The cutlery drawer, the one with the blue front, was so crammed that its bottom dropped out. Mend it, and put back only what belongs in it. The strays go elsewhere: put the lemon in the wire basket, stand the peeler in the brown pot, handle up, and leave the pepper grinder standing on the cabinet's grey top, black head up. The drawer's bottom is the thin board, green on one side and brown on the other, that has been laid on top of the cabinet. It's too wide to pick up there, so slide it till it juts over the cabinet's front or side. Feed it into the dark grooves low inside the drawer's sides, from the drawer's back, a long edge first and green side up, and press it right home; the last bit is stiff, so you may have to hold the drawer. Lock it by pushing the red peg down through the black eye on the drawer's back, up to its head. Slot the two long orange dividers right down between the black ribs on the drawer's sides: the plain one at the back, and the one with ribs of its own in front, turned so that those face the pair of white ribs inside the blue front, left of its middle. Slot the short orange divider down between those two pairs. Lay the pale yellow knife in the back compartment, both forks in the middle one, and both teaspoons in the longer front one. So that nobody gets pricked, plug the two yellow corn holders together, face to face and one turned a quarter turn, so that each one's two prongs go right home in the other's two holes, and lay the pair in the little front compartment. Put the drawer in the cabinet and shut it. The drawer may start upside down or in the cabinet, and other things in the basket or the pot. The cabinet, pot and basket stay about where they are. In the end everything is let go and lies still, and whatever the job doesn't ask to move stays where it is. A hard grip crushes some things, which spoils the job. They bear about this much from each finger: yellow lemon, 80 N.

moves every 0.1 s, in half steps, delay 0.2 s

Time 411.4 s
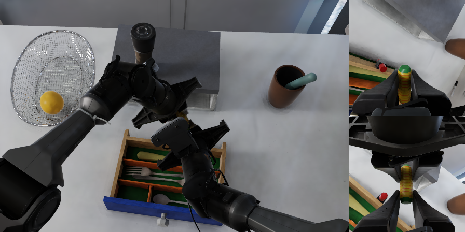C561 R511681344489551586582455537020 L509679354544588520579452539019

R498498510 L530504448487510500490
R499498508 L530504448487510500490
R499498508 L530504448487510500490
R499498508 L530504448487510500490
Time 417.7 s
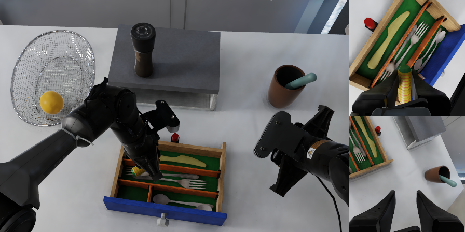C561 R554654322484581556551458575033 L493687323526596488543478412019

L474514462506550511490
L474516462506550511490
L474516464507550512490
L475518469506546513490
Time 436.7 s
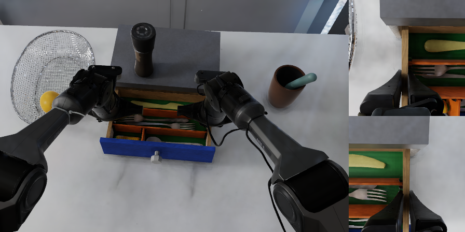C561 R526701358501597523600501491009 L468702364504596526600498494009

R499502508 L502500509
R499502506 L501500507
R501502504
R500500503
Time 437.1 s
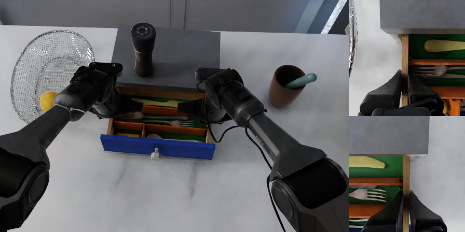C561 R526701360501597523600501491009 L468702366504596526600498494009

hold
hold
R500502500 L500500500
R500506500502500499492 L499504498
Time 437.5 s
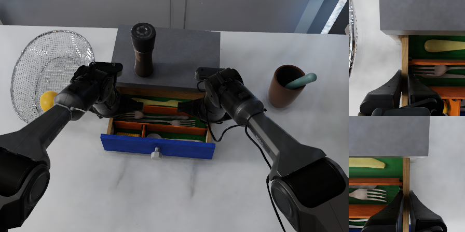C561 R526701360501597523600501491009 L468702366504596526600498494009

R500508497504500499492 L500506497506500501492
R500510497509500498492 L500510497508500501492
R499512496512500498492 L500510497510498500492
R497512497512500498492 L497510497512498498492
R499512498509498498492 L499510496509498498492
R499510498506498498492 L499510496507498499492
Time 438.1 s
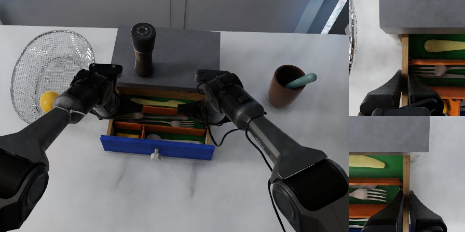C561 R526702360501596526600502490009 L468703366504595530600498493009

R500508497 L499508496
R499508496 L499506496
R499508496502500499518 L497506497500500500518
R499508496502500499518 L497506497500500500518
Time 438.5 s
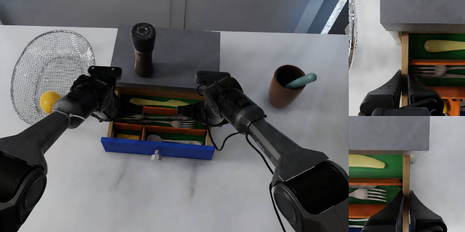C561 R526702360501596529600502491009 L468703366504594533600498494009

R498508494499500498513 L499506496500498500512
R503520488496500495500 L499506496
R506526485493500495500 L498506494
R506526485493500495500 L498506494
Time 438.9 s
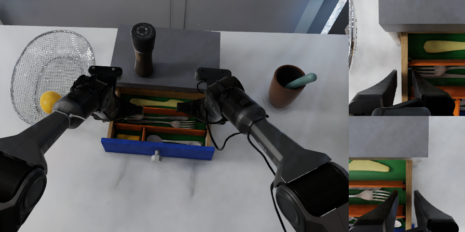C561 R525700361499594533600504491025 L468703366504594533600498493025

R506526485492498493500 L496506495
R505516481492498493500 L498496491
R505504478492498493500 L497486487
R499480467495500494500 L494462477
R495460458497500493500 L491444463
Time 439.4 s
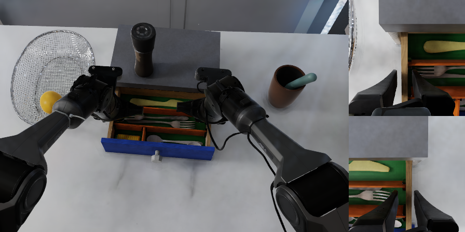C561 R525700361499594533599504490025 L468702366505594533600498493025

R479460445502500493500 L484436448500496497500
R467472434508498491500 L478438441502494496500
R470492437507498489500 L479454445502494496500
R463508438510498490500 L476458445502492496500
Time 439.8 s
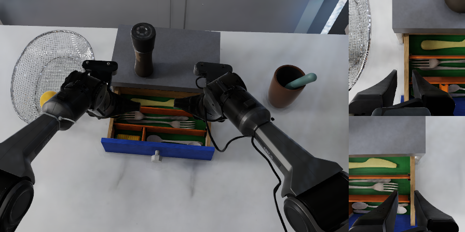C561 R522689357498593537599506490025 L467692362506593536600497493025

R457516437514500489500 L471458441502490493500
R452518434518500488500 L467454437504488492500
R468520451512500490500 L474470454502490493500
R467526452514500492500 L475470456502488493500
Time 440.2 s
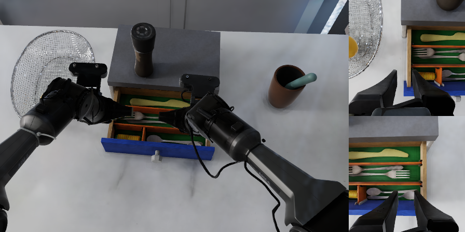C561 R513685348499589545599505491025 L464682354507591540600495494025

R464530449517500489500 L473466450502488493500
R455534441520502489500 L468456441504488492500
R467532452514500489500 L474470454502490493500
R468534454515500490525 L472470453502490493500
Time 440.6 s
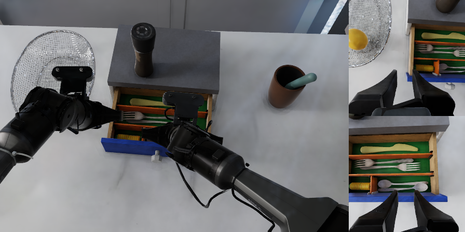C561 R505685340500584555599506490025 L460674348509589544600491497025

R468542451518500488525 L470466447501490492500
R462546446520500487513 L467458439501488492500
R477544459513498487500 L477472455501490494500
R494546474507500484500 L479478458501492494500
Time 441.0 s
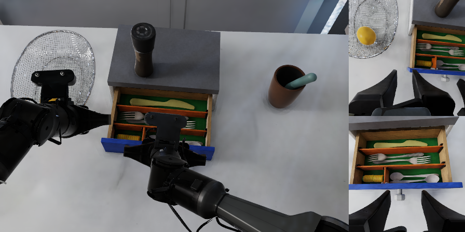C561 R496686333500577564599508491049 L456666341511587549599487500025

R510546484505502483500 L479484461499492496500
R513546484503502482500 L477484459499492496500
R513544484503500482500 L480486465499492496500
R514542486502500483500 L483492470499494496500
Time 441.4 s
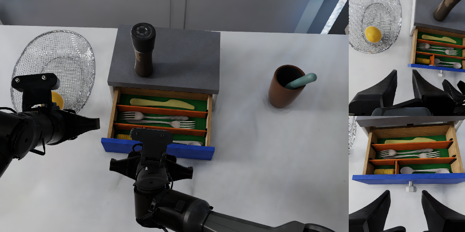C561 R491687328498573568599510492050 L453659336512584552599484502025

R516542487502500483500 L486496473496494495500
R518540491501500482500 L489504480496496498500
R521540491501500482500 L491506482496496498500
R523538494501500482500 L492504483496496498500
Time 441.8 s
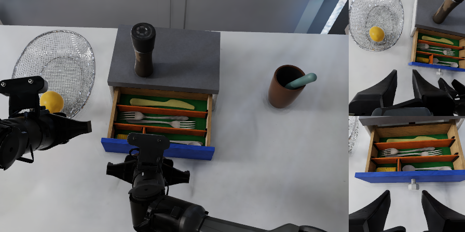C561 R489688327498572569599510492050 L451655332513583554598482503025

R523536494499500483500 L489502480496494498500
R523536494499500483500 L491502479496494498500
R523536494498500481500 L491502482496494498500
R523536494499500483500 L492506486496496498500
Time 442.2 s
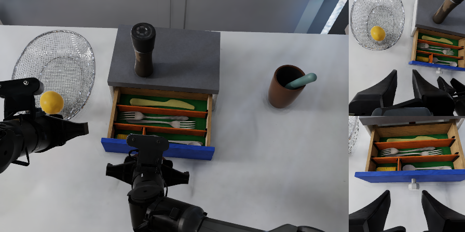C561 R489688327498572570599510492050 L450654330513583555598482504025

R523536494499500483500 L492510491496496498500
R523536494499500483500 L495510491496496498500
R523536494499500483500 L497512493496496498500
R523536494499500483500 L497512493496496498500
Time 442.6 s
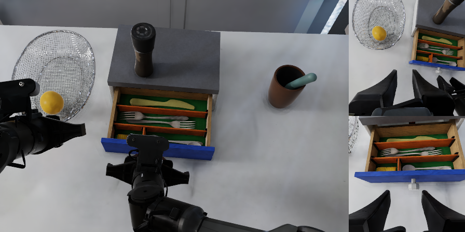C561 R489688327498572570599510492050 L450653330513582555598481504025

R522536495499500483500 L497512493496496498500
R522536495499500483500 L497512493494496499500
R523536494499500483500 L497514493494496499500
R523536494499500483500 L497512493
R522536495499500483500 L498510494
R522536495499500483500 L498510494
R523536494499500483500 L498510494
R523536494499500483500 L496510495
R522536495499500483500 L496510495
R522536495499500483500 L496510495
R523536494499500483500 L498510494
R522536495499500483500 L498510494
R522536495499500483500 L498510494
R523536494499500483500 L496508495
R522536492499500483500 L496508495
R522536495499500483500 L497508497
R522536495499500483500 L497506497
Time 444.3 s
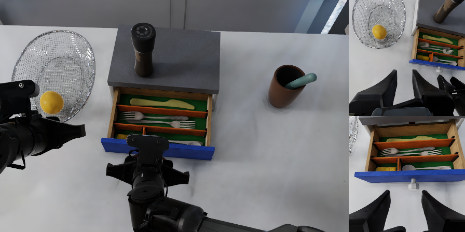C561 R489688327498572570599510492050 L450653329513583554598481505025

R523536494499500483500 L497506497
R523536494499500483500 L497506497
R522536495499500483500 L497506497
R523542497499500483500 L497506497
R524548501499500483500 L497506497
R526562510499500480500 L499504498
R526574520499500480500
R526578523499500483500
R525574521500500484500
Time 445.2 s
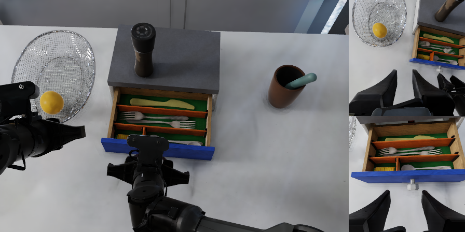C561 R490691328500572570599509492050 L449654328513583554598481506025

R523562515500500484500
R523558512499500486500
R522554511499498486500
R520550509499498486500
